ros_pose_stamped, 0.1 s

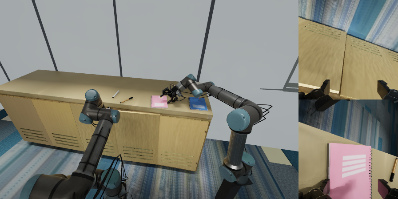R 506 23 37, 12 70 -70, 12 69 71, 88. L 372 531 31, 51 -2 -86, -1 100 -2, 88. Camera -566 325 719, 84 -13 -52, -15 -99 1
right_pose: {position: {x: 0.5062, y: 0.0227, z: 0.0366}, orientation: {x: 0.081, y: 0.920, z: 0.383, w: 0.031}}
right_gripper: {position: 0.0876}
left_pose: {position: {x: 0.3721, y: 0.5311, z: 0.0305}, orientation: {x: -0.007, y: 0.964, z: -0.011, w: 0.265}}
left_gripper: {position: 0.0876}

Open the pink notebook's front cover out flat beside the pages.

right_pose: {position: {x: 0.5088, y: 0.0306, z: 0.0397}, orientation: {x: 0.080, y: 0.919, z: 0.384, w: 0.033}}
